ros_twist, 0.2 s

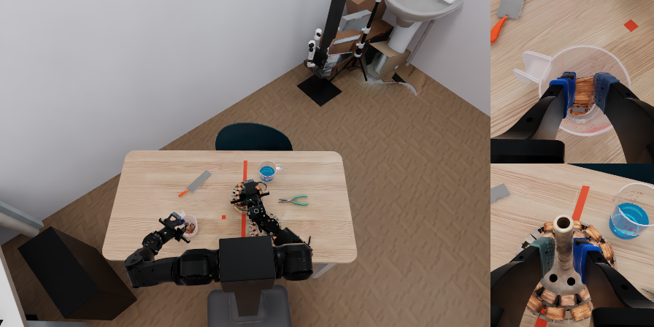R 369 -19 169, 81 13 -58, 18 -98 2, 19. L 253 266 107, 61 -49 -63, -63 -78 0, 18. Camera -161 -8 1370, 48 -1 -88, -6 -100 -2

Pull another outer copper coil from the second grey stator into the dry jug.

right_twist: {linear: {x: 0.004, y: 0.001, z: 0.011}, angular: {x: 0.02, y: -0.03, z: 0.02}}
right_gripper: {position: 0.040}
left_twist: {linear: {x: 0.000, y: 0.000, z: 0.000}, angular: {x: 0.00, y: 0.00, z: 0.00}}
left_gripper: {position: 0.000}
